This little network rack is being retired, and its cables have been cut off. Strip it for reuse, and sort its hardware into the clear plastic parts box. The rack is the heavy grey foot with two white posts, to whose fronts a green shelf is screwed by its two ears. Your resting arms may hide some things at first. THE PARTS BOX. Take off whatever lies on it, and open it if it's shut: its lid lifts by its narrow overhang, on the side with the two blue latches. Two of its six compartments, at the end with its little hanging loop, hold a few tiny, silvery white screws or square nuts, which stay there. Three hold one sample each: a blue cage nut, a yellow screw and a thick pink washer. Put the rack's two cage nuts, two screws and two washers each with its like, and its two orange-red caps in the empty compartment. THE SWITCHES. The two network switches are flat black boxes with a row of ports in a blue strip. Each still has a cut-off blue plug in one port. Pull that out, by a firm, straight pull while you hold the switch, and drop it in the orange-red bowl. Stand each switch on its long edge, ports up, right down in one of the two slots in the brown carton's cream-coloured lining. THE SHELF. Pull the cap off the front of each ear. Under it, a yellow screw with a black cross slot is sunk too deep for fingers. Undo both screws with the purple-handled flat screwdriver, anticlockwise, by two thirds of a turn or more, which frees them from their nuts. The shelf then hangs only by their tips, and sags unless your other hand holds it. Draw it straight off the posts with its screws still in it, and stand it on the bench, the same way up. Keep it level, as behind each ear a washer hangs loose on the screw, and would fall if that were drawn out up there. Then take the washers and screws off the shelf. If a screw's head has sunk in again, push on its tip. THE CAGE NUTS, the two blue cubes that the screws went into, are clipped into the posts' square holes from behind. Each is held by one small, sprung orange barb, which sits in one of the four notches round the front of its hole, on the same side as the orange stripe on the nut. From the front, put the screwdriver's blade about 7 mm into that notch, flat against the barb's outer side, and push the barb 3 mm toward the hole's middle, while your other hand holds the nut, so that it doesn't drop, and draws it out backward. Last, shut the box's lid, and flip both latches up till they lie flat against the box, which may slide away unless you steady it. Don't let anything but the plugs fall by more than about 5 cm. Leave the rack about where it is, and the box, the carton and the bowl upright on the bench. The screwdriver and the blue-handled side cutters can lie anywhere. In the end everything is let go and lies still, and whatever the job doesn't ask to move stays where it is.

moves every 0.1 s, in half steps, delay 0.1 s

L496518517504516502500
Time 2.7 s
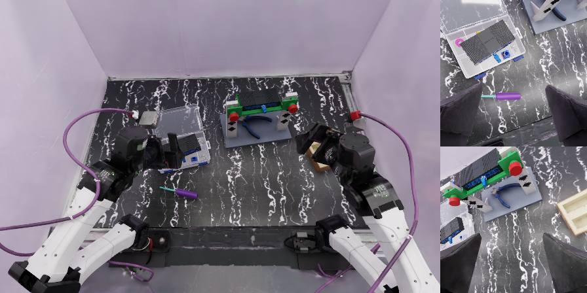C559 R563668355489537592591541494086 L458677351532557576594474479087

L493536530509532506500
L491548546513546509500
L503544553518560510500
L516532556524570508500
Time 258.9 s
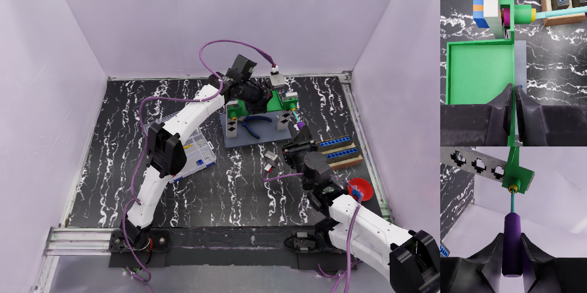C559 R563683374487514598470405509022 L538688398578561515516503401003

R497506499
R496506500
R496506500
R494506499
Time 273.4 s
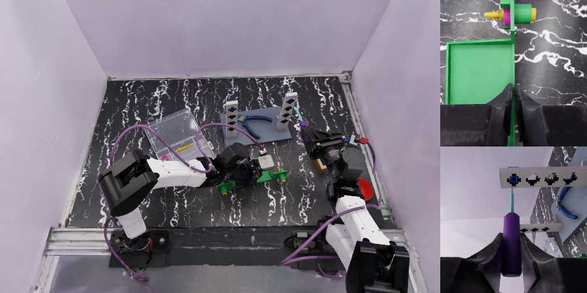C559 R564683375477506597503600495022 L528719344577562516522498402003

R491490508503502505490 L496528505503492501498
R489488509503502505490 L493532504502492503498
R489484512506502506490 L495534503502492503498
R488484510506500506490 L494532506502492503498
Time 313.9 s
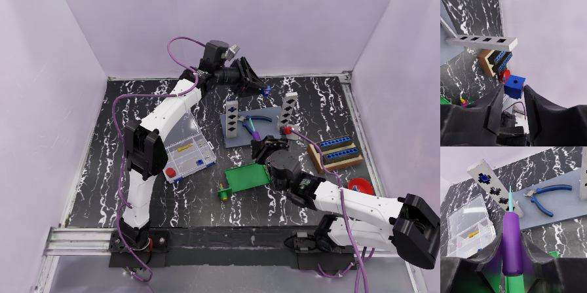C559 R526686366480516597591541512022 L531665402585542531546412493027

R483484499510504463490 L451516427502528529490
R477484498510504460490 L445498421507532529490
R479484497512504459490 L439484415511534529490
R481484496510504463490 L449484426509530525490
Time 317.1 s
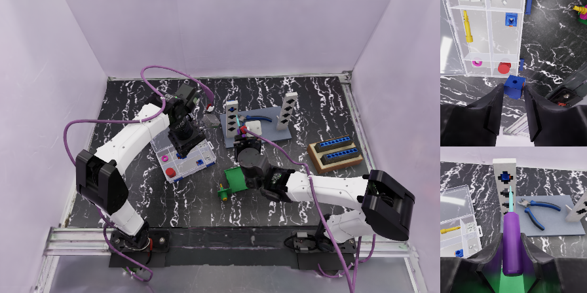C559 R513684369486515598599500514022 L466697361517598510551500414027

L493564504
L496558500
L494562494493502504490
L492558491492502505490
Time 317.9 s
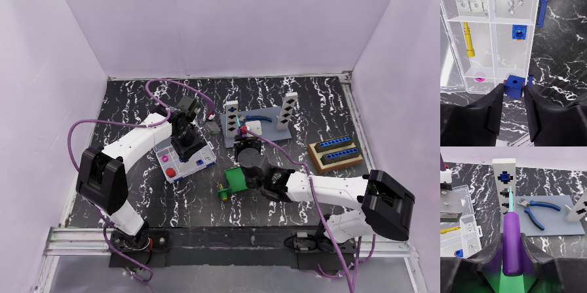C559 R513684369486514598599500514022 L466708364519597515550504413027

L488546481485500507490
L487548480484500508490
L487550480484500508490
L486548478482500509490
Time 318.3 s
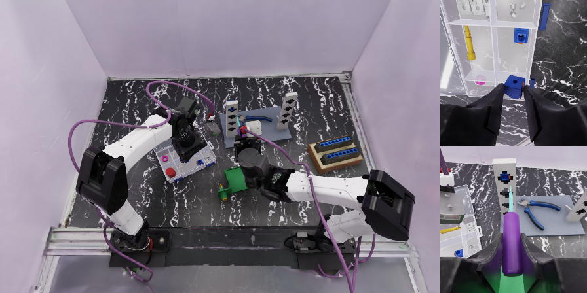C559 R513684369486514598599500514022 L466710365519597516550505414027

L487544475482500509490
L487538475482500509490
L486536474484500508490
L486536474482500509490
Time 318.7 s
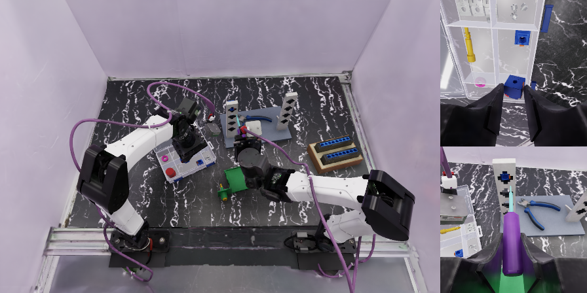C559 R513684369486514598599500514022 L466712365519597516550505414027

L486536474482500509490
L487530475484500508490
L489520479487500506490
L492506484493500504490
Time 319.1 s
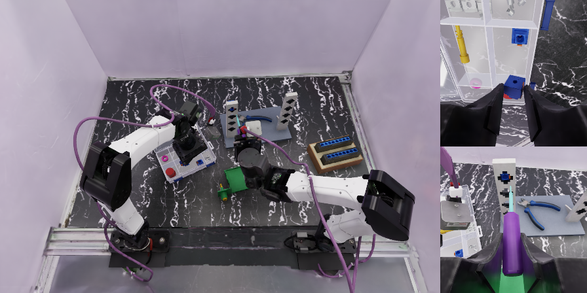C559 R513684369486514598599500514022 L465716364516598511550502414027

L496500490
L500498496
hold
hold
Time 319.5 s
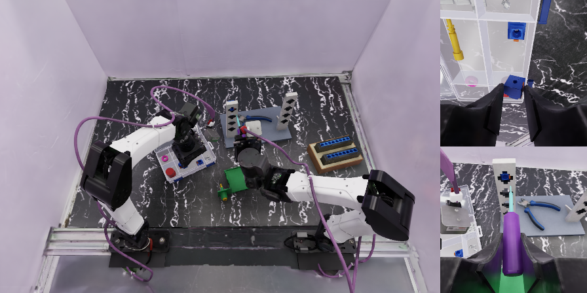C559 R513684369486514598599500514022 L464716362515598509550500414027

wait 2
R499500503 L501504513502506499490
R499500506 L500512526502514499490
R498500508500502500490 L501520528502512499490
R495498510 L503524527502510499490
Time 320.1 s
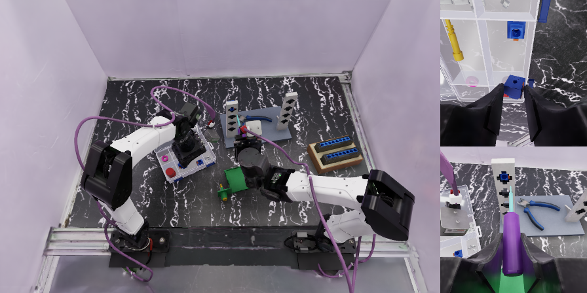C559 R514684369487515598599500513022 L464717362514599508548500412027

R492494510 L509526525504506495490
R492488510502502503490 L511524521506504494490
R492486510 L508526516504502495490
R493486507 L506528513
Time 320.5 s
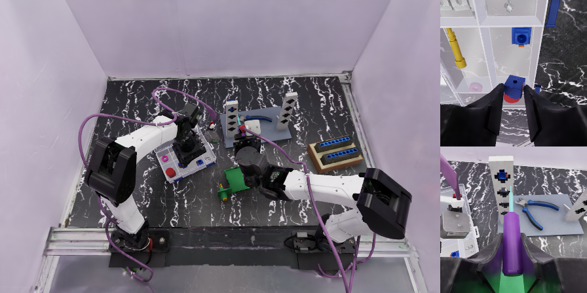C559 R513686370488515598599499512022 L463721364514599507546500411027

R495488508 L506526513
R494486509 L506524513
R493486507 L506520510
R491486508501502502490 L506520510
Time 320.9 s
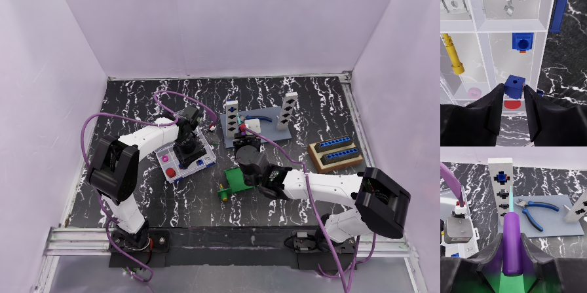C559 R514685371489515598599499511022 L463724364514599507545500411027

R491488508 L506520510
R493488507 L506516510
R496492505 L505512508
R499492503 L505508508
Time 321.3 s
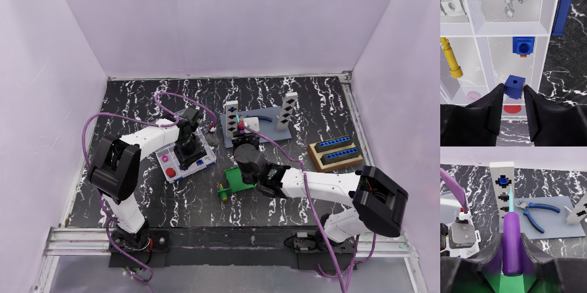C559 R513685372489515598599500511022 L464726365514599507545500411027

R497492502 L505506508
R497492502 L504506507
R497492502 L504506507
R498494501 L504506507
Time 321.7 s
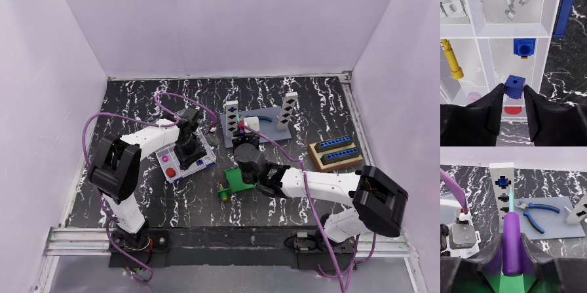C559 R512684372490514598599500511022 L464726365514599508545501411027

L503504505
L504502502
hold
hold
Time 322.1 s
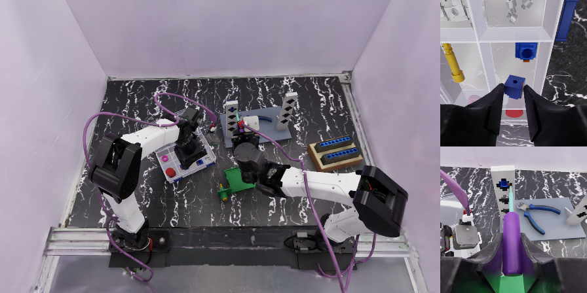C559 R512684373490514598599501511022 L464727366515598508545500411027

hold
hold
hold
hold
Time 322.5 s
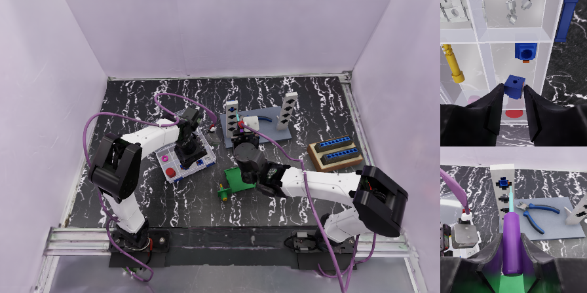C559 R512684372490515598599500510022 L464727366516598508545500411027

R498498501 L500498500500500500514
R499498503 L500498500500500500509
R499500506 L500498500500500500507
R499502506
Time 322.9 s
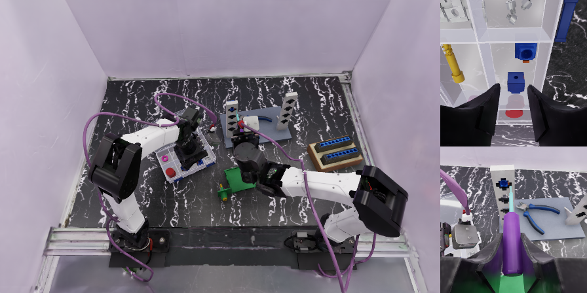C559 R512684373490514598599500510022 L464727366516598508545500411036

R496502505 L500470500
R493502504500500500490 L499440498
R493500504 L502414503
R495500503 L505394511
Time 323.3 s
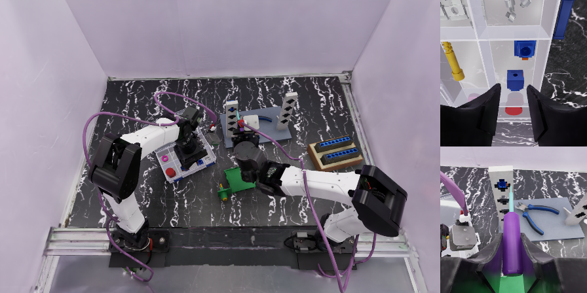C559 R512684373491515598600500510022 L464725366515599507545499411035

L505406511502488485500
L503424505500476474500
L501442502496466464500
L506448506496460460500
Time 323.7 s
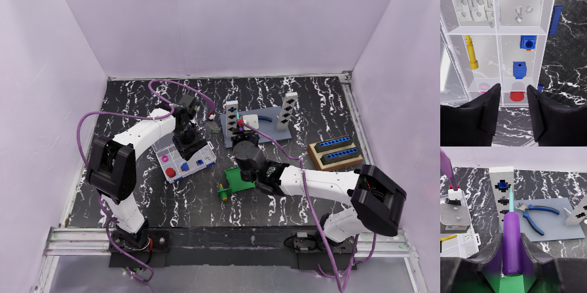C559 R512684374491515598600500509022 L465714369521597508549497413035

L517450513497460457500
L525452517497460454500
L528452522501458452500
L528452525502458451500
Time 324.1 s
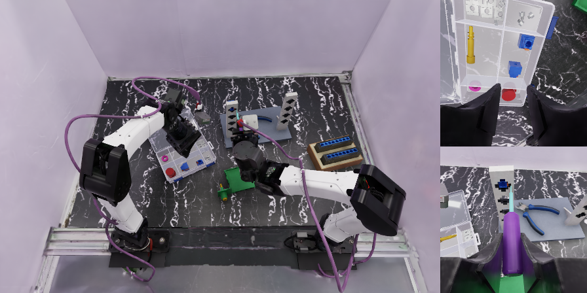C559 R512684374491515598600500509022 L464710370535593509563484424035

L528452525502458451500
L527452523501458450500
L529454527501458450500
L530454528501458450500
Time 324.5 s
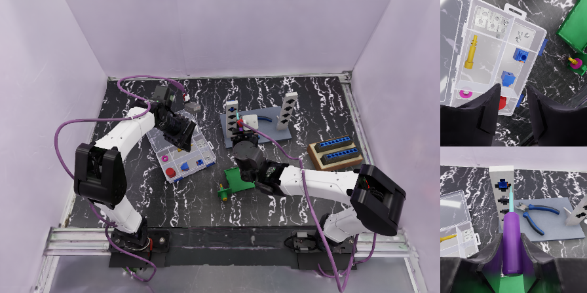C559 R512684374491515598600500509022 L466707373550585517573470438035

L531448535498462449504
L535442540495468447500
L534438547492474443505
L535440549489478441500
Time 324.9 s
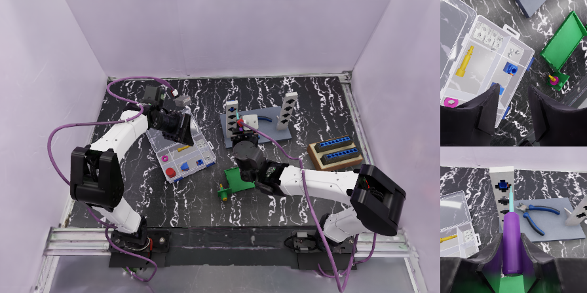C559 R512684374491514599600500509022 L468703377562574525575453453039

L538442552486480440500
L539444554483482440500
L540440555485482439500
L539432558488484439500
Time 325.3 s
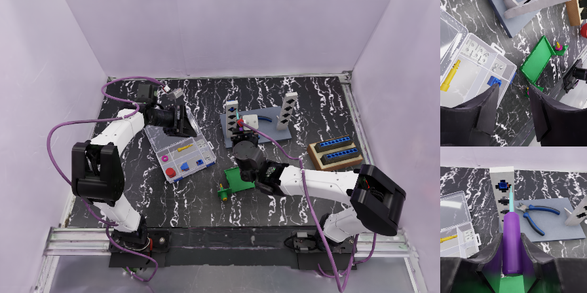C559 R512684374491514599600500509022 L472699383575560527566432467040

L539430558488484439505
L538436556488484439505
L542444552483492442505
L544450548476500444500
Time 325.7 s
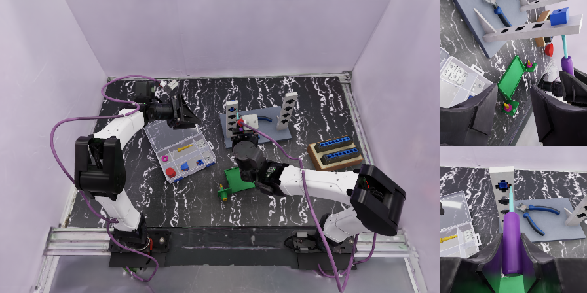C559 R512684374491514599600500509022 L476693391586541531549416478045

L549454547473510446500
L550452546474514448500
L551442543481516451500
L550436535484516453500
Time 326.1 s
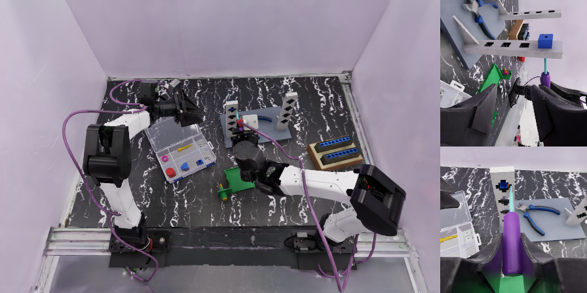C559 R512684374490514598600500510022 L481693398593525526528404494046

L554438525492516460500
L553442521494514468500
L547448518499510477500
L539452513504508483500
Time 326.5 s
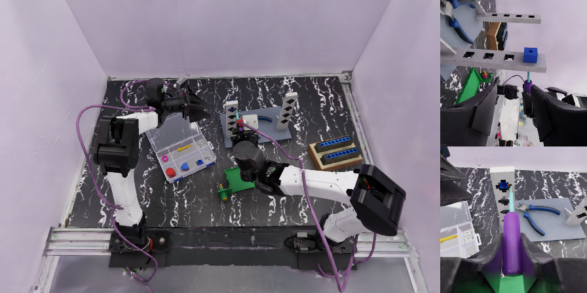C559 R512684374490514598600500510022 L488690402597511520511401503046

L534458509507506489500
L531466509507504493500
L530474507507502496500
L526480507508502497500
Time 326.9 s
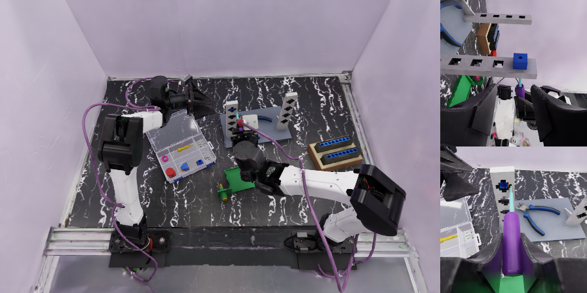C559 R512684374490514598600500510022 L491687403598507517506400503046

L527482509508500497500
L526484512506498498500
L524484511506498498500
L519484512506498498500
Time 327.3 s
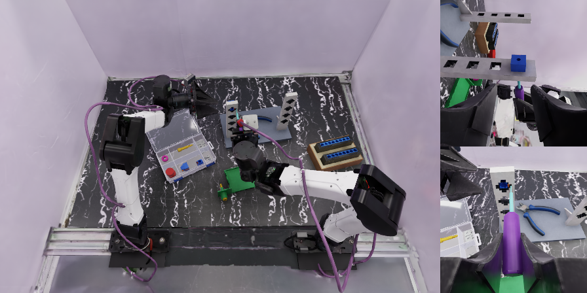C559 R512684374490514598600500510022 L494686403599507516506400503046

L515486512505498497500
L511486514505496497500
L512488511505496497500
L512486511506496498500
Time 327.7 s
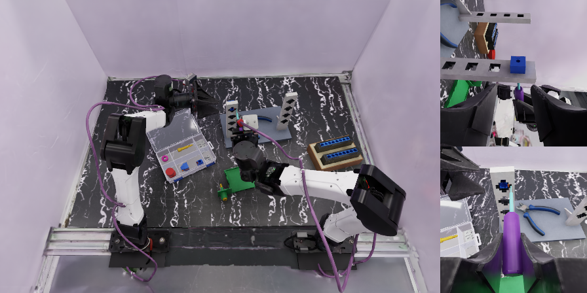C559 R512684374490514598600500510022 L495686403599506516506400503046

L511486510506498498500
L507488507
L503494505
hold
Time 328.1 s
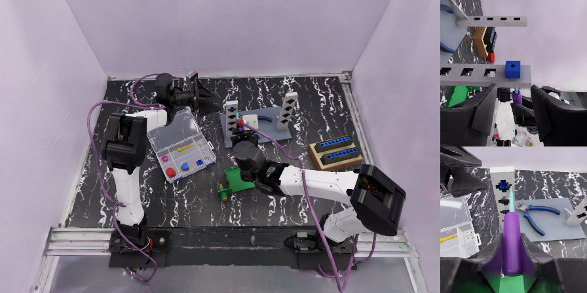C559 R512684374490514598600500510022 L496684405598505517505400500046

hold
hold
hold
hold
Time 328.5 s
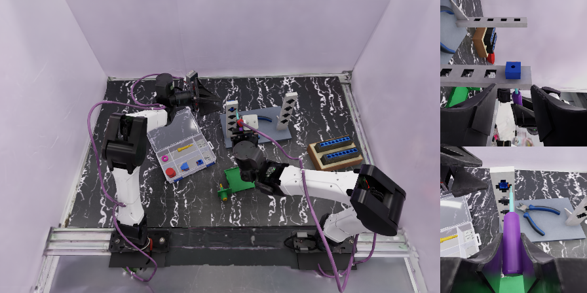C559 R512684374490514598600500510022 L496684405598505517505400500046

hold
L510502496
R498500501 L517504494
R498500504 L527506495
R497500507 L533508493497500499500
R495500508500502500490 L536508496
R498500508 L532506501
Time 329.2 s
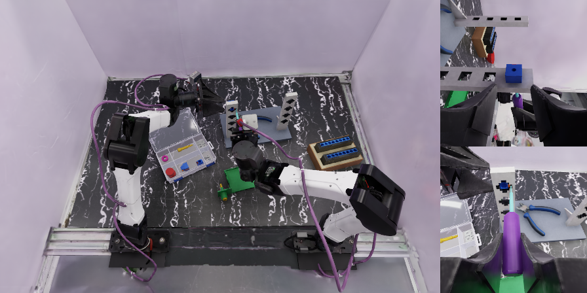C559 R512684374491515598600500510022 L500685404599505516505400501046

R497500507 L524502504
R500500504 L519498504
L519496504
L521496503
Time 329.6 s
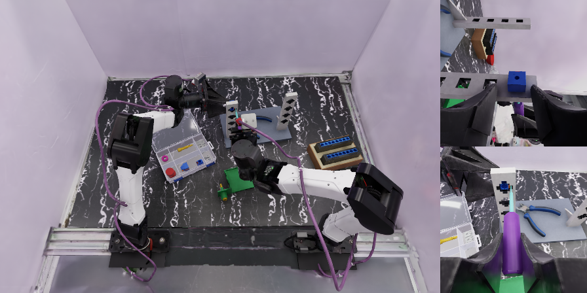C559 R511684375491515598600500509022 L504686404598506517505400502046

L515498502
L515500502
L515500502
L513500501
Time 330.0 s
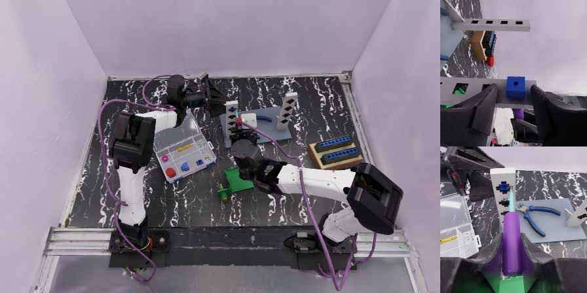C559 R511684375491515599600500509022 L506686404598505517505400502046

L510498501
L504498500
hold
hold
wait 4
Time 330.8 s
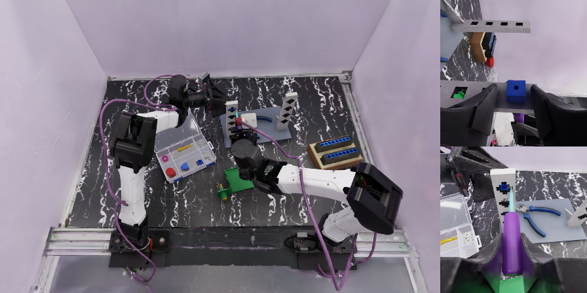C559 R511684375491514599600500509022 L507686405598505517505400501046

hold
R500500500 L500498500500500500484
R499500503 L500496500500500500484
L500496500500500500471
